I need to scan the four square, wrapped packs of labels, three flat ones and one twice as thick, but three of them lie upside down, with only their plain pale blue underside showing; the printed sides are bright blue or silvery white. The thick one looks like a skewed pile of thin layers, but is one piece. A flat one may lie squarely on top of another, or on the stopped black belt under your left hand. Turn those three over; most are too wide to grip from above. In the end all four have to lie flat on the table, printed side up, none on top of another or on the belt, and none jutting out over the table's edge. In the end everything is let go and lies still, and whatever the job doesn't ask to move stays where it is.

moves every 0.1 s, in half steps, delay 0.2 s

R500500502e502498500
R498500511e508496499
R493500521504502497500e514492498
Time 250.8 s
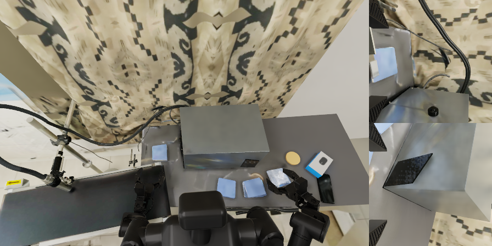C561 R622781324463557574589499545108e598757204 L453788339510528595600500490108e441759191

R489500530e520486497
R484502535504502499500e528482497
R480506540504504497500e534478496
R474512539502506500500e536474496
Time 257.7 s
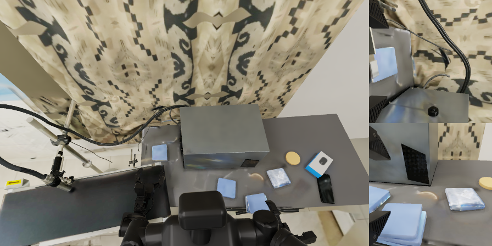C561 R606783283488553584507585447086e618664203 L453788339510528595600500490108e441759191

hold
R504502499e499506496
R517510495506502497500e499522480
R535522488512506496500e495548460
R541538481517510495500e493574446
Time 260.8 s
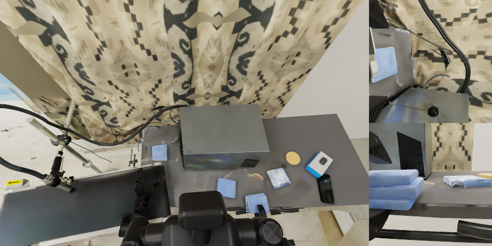C561 R606815285493521597501598479071e612719188 L453788339510528595600500490108e441759191

R504486487500500500478
R507470503493494497486
R509452519489488496491
R511446529485482496491
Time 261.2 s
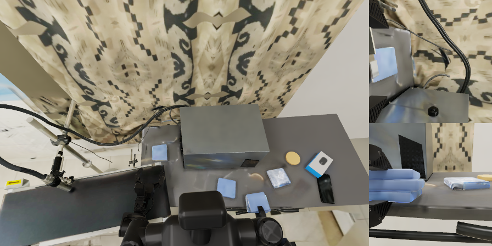C561 R606813283492523597501597477047e613715188 L453788339510528595600500490108e441759191

R513454528481480497492
R513456532481478495490
R512458535481476495490
R512458535481476495490
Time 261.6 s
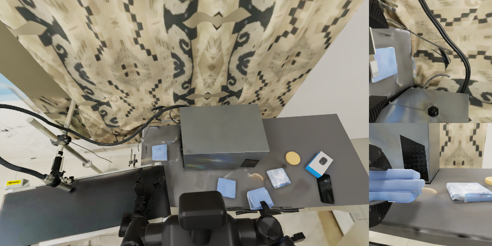C561 R608804288482534592506594466046e621700192 L453788339510528595600500490108e441759191

R512458535481476493490
R508472521503466457490
R501488508526452423490
R498496500533454417490
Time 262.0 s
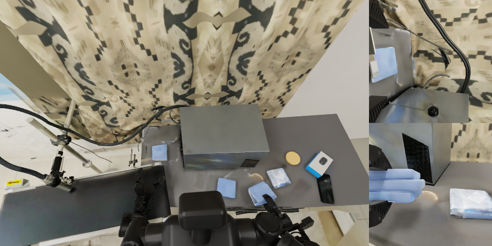C561 R611797294469547583522588458046e628687200 L453788339510528595600500490108e441759191

R497496505533454417490
R501500504533454415490
R503498504533454417490
R505498503533454417490
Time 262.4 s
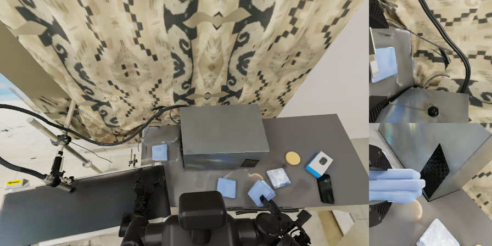C561 R610796294468549582580559496046e624691196 L453788339510528595600500490108e441759191

R507498503534454415490
R507498505534454415490
R507496507534452415490
R510492509536452413490
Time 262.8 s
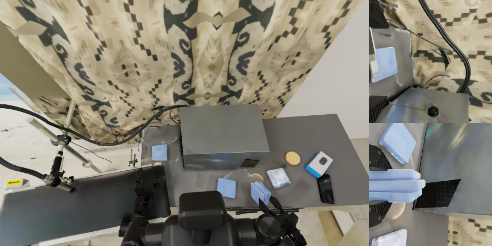C561 R610797294469549581593498537046e619700190 L453788339510528595600500490108e441759191

R512492510536454415490
R512490510536454415490
R510490511536452415490
R510488511536454415490e476528492
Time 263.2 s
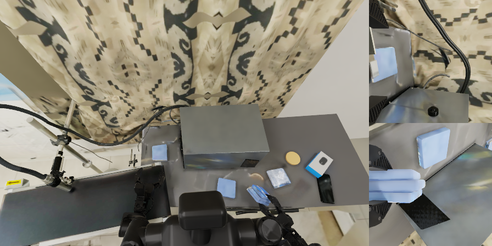C561 R610797293469549582552437558046e612710186 L453788339510528595600500490108e441759191

R508488511536452413490e478514491
R502486510520472452490
R504486510508494488490
R501492506
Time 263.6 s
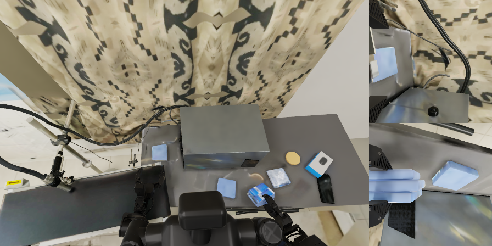C561 R611797294470548582487413547046e606716184 L453788339510528595600500490108e441759191

R499496504
R499496504
R498496502
R498496502
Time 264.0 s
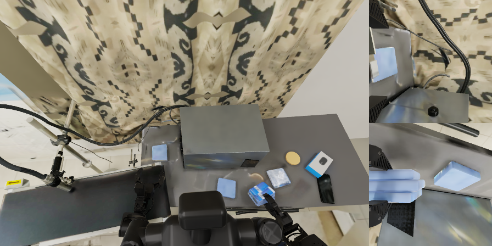C561 R611796295470547583484412544046e606717184 L453788339510528595600500490108e441759191

R498494502
R498494502
R498496502
R498496502
R500496502
R500496502
R498496502
R498496502
R498496502
R498496502
R498496502
R500496502
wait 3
R504506510
R507516515502500502490
R505522519
R505524519502500502490e532506519
R505520517e534500519
R502524512502498502490
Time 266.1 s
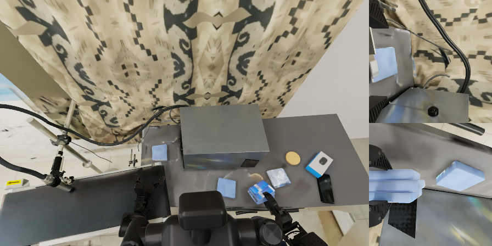C561 R612799298470545584484411543046e608720186 L453788339510528595600500490108e441759191

R506524513
R507524519
R508522521502500502490
R505520517
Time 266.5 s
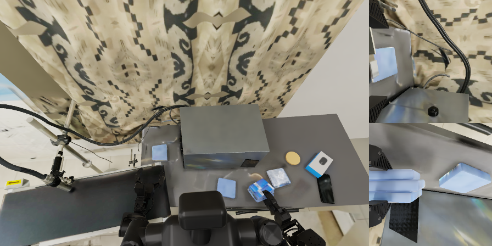C561 R614803301469544585485410541046e613722189 L453788339510528595600500490108e441759191

R502520510e514510514
R498522502e512506510
R496522503494500499518
R495516509489500496518
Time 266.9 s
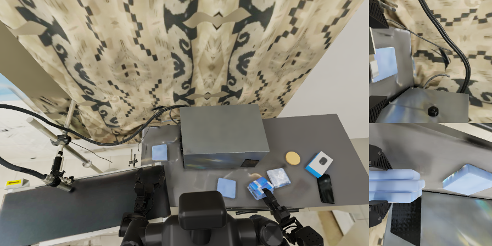C561 R615807304469543585486409540046e615725192 L453788339510528595600500490108e441759191

R492510515487500494523
R492510515487500494515
R494510513487498494518
R494510511485498494513
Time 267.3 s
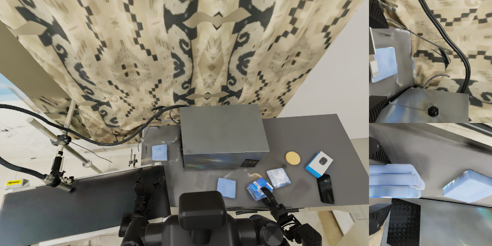C561 R614810306471550582483413547066e616725192 L453788339510528595600500490108e441759191

R497508505487500496512
R499506496489500496507
R504508487487500496500
R507506481489498496500
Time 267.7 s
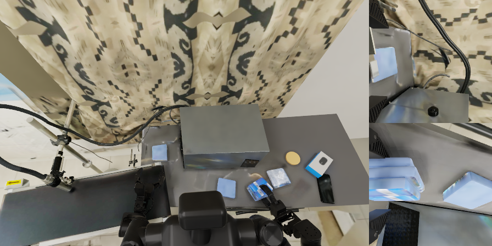C561 R613812307473559576480419555083e618724193 L453788339510528595600500490108e441759191

R509506478489498496500
R508506476487500496500
R505464479498500498500
R507424481509500503500
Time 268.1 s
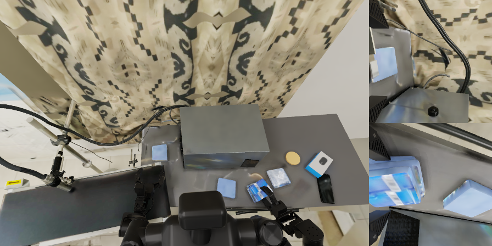C561 R615813304474565571478424561085e618721192 L453788339510528595600500490108e441759191

R511408478513500504500
R512408476511500502500
R507450483491528534471e497446492
R505488491475552567471e513458504
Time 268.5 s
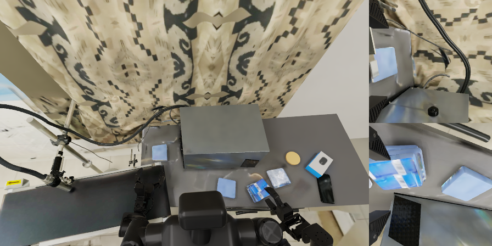C561 R615798301473560575480420556085e616713189 L453788339510528595600500490108e441759191

R498512488467558581477
R498514488467560581491
R494512489466560579500
R490510489468558578500
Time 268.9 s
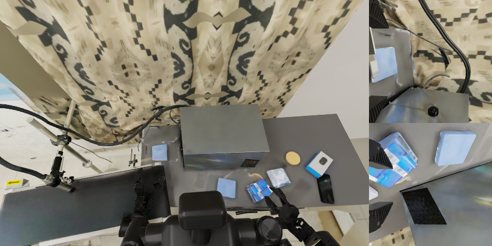C561 R617793301473558577539434564058e616704188 L453788339510528595600500490108e441759191

R490506491469558580500
R490506491469558580500
R489504494481530546500
R489504494494504511500
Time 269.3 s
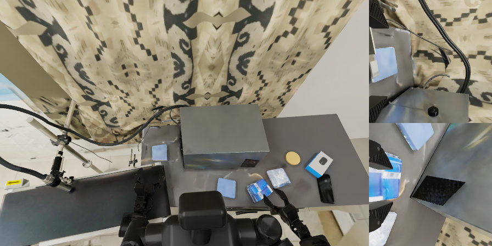C561 R618794300474559577590487541057e617698189 L453788339510528595600500490108e441759191

R495502497
R497502496
R498502498
hold
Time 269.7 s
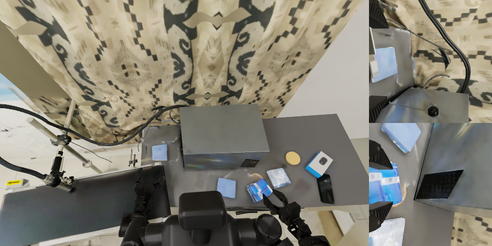C561 R616794299472559576594500534057e617694190 L453788339510528595600500490108e441759191

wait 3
R472468515491512497500
R448432531483524495500
R425408539481522495500
R427412537479522495500
R453446522489510496500
R477480508e507476515
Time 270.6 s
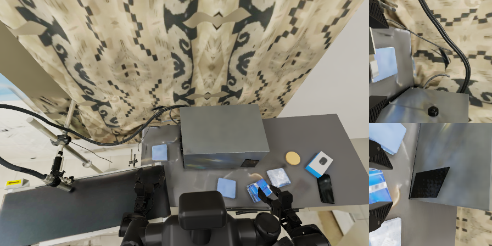C561 R608782305487569571599501516057e615682191 L453788339510528595600500490108e441759191

R504500499e506488509
hold
hold
R504504499e500504498
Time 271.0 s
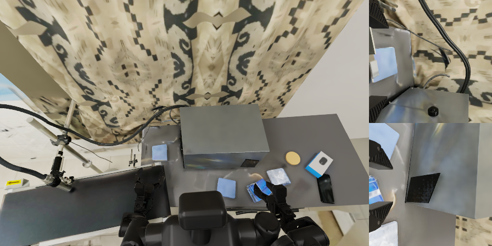C561 R603777307489571570599500515057e615676194 L453788339510528595600500490108e441759191

R508510501500504500500e501518492
R510520500500510502500e501540484
R511530504503514504500e500562478
R507540507503516506500e502582475
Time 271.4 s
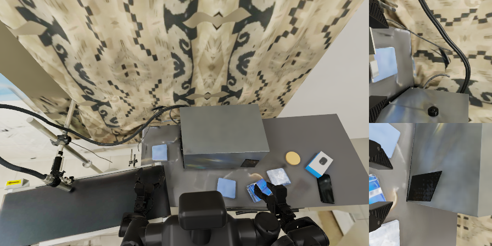C561 R604779307491571569599500513057e616679193 L453788339510528595600500490108e441759191

R500550510501516506500e500600478
R488558516501514508500e499616484
R472562525502512510500e497628492
R454568530500510510500e495636505
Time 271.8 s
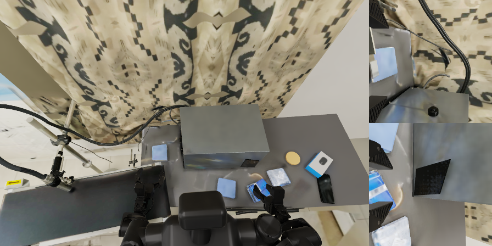C561 R606788307497572570600503502057e616696189 L453788339510528595600500490108e441759191

R436566539500506510500e493640519
R421560548500502510500e491638534
R408552556501496508500e488636547
R399542562503492504500e486628559
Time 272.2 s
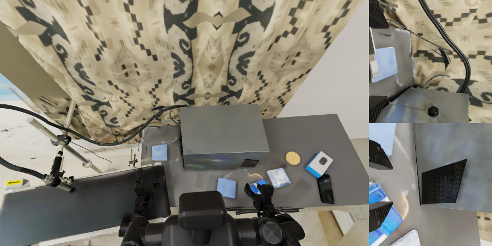C561 R597803312498573568600508495057e614722190 L453788339510528595600500490108e441759191

R397532562502488502500e485618569
R395520562502484500500e486604575
R407510560503484495500e487590579
R414500557507484493500e486574575
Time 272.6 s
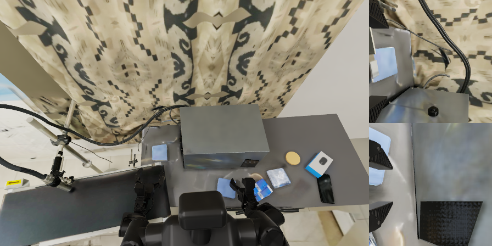C561 R578812323493574567600508501057e612745201 L453788339510528595600500490108e441759191

R427496549507486493500e487558567
R440492538505486493500e490544559
R459492531503490493500e491532546
R475492520504494497500e495518529
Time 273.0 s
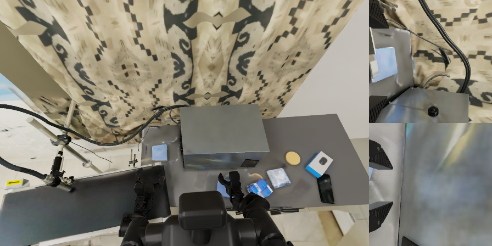C561 R563813332490572568599503511057e609759215 L453788339510528595600500490108e441759191

R488496510e500506510
R496500503
hold
hold
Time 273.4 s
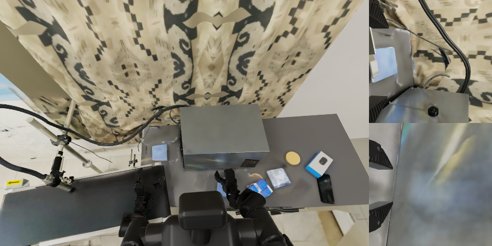C561 R559812335489571569599500515057e609763220 L453788339510528595600500490108e441759191

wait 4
R500512500
R500524500
R499532496
R499534494
R499528496
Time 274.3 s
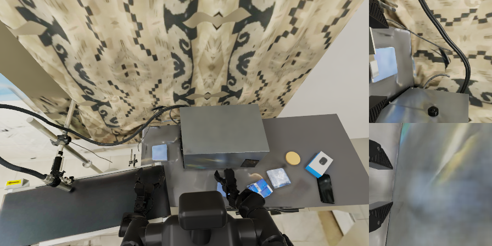C561 R559815336489571570599500515057e609762220 L453788339510528595600500490108e441759191

R503516483
R506504473
R507502466
R507502468
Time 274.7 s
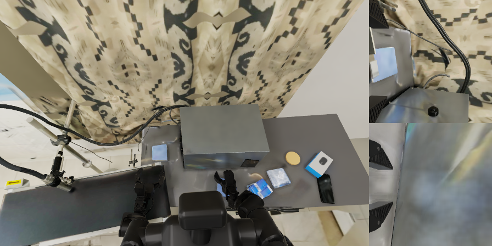C561 R559819335489571570599500515057e610761219 L453788339510528595600500490108e441759191

R509502468
R509502466
R508502474
R506502477
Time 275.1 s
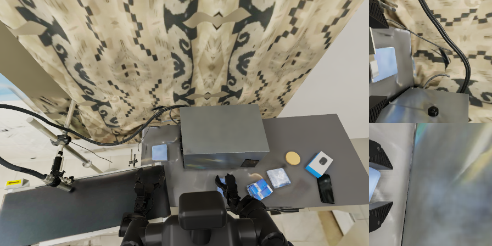C561 R560819329489571570599501515057e612757214 L453788339510528595600500490108e441759191

R508502472
R509502468
R509504466
R509504466
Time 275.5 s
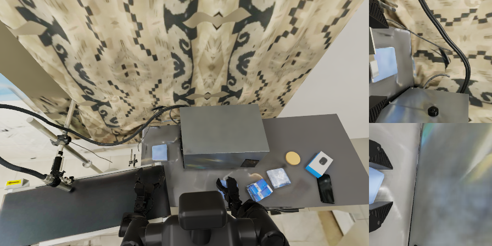C561 R562818324489571570599501515057e614752210 L453788339510528595600500490108e441759191

R508504464
R506502475
R506502475
R508502472
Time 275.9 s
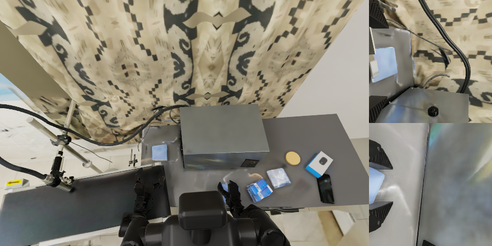C561 R563819318489571570599500515057e616747206 L453788339510528595600500490108e441759191

R509504466
R509504466
R509502466e516468489
R509502466e517468491
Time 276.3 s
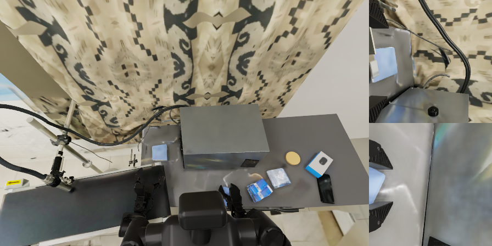C561 R564819314489571570599501515057e617742203 L453788339510528595600500490108e441759191

R506504475
R503506479
R503504481
R502484488
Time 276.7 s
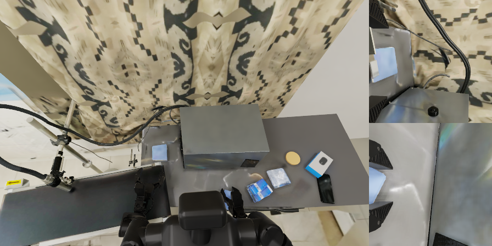C561 R565818309489571570599500515057e620736201 L453788339510528595600500490108e441759191

R501464494
R506442473506500501500
R511434443512500502500
R510442417511500502500
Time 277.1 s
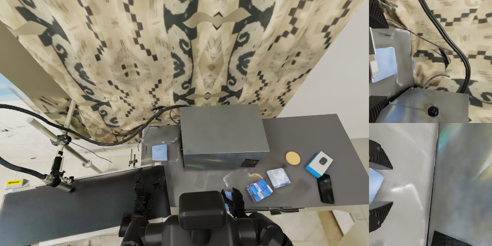C561 R566813307489570571599500515057e621731199 L453788339510528595600500490108e441759191

R510444415508500501500
R510446415509500503500e514384498
R512444417509500503500e509394505
R512446415508500501500
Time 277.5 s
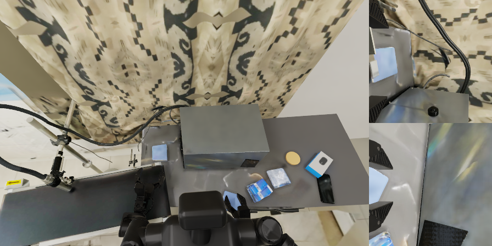C561 R568798295488560579599500515057e623709194 L453788339510528595600500490108e441759191

R514444416508502501500
R511472445496526539500
R506500477486548575500
R499504496486554585500
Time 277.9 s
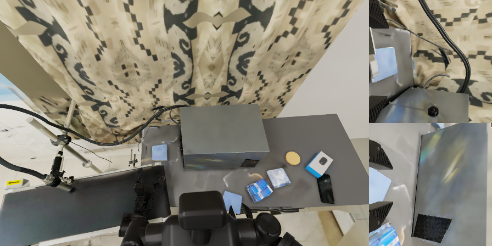C561 R570785281487553584599506511057e624692195 L453788339510528595600500490108e441759191

R496502499486554587500
R493502497486554587500
R493500497486556587500
R494498499487556589500
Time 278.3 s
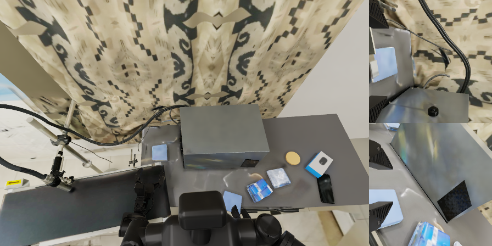C561 R571786279487553584574562472057e628698198 L453788339510528595600500490108e441759191

R494498501487554589500
R492498501490530552500
R494498501495512519500
hold
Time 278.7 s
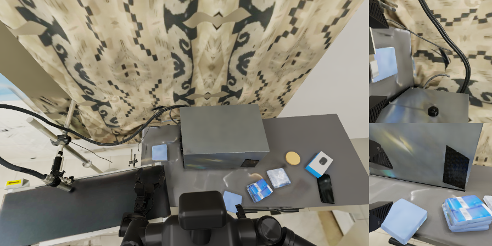C561 R570786279487553584514585449057e635706206 L453788339510528595600500490108e441759191

hold
hold
hold
R496502499502498502500e500500500
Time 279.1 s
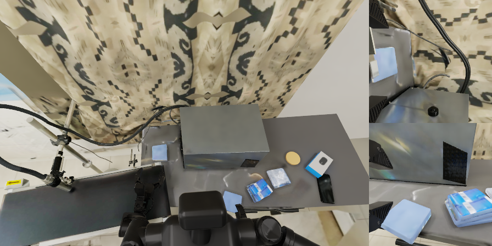C561 R570786279487553584508585447057e636707208 L453788339510528595600500490108e441759191

R481512497508492501500e492506489
R468530491514486500500e477512471
R463548488520484501500e462518456
R473566486522486500500e453522447
R495582485520490499500e444526444
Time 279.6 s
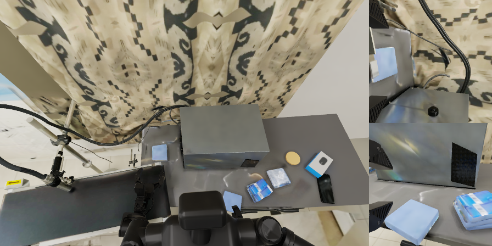C561 R564789278480546586510589455057e633709204 L453788339510528595600500490108e441759191

R519592483516494499500e440528447
R544592483512502502500e439528453
R562582486511510502500e440528459
R569564486508514501500e446526466
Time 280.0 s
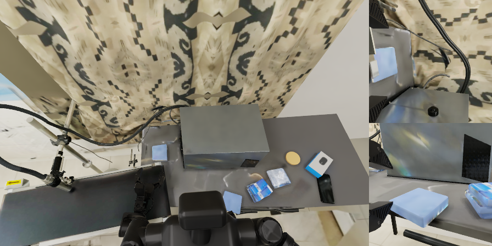C561 R562805274473534590510594468057e622714193 L453788339510528595600500490108e441759191

R563546487506514501500e458518477
R543528491504508501500e473512486
R522512498e489504496
R508502501
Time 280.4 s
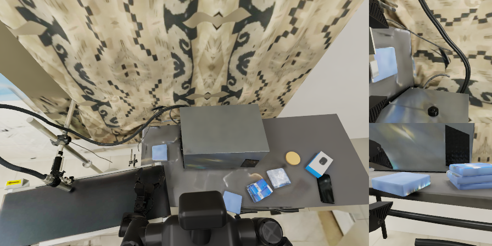C561 R573817271479528594505596472057e612718187 L453788339510528595600500490108e441759191

hold
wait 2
R502504512504502501500
R502510522511502502500
R500510526511500502500
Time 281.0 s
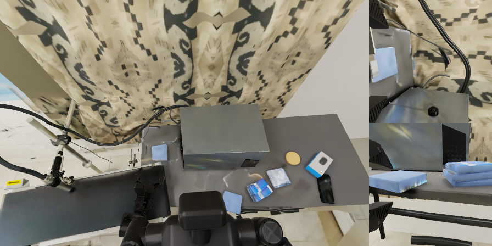C561 R575818271480527594505596473057e611719187 L453788339510528595600500490108e441759191

R498508527506500501500
R498504525
R496504525
R496500525
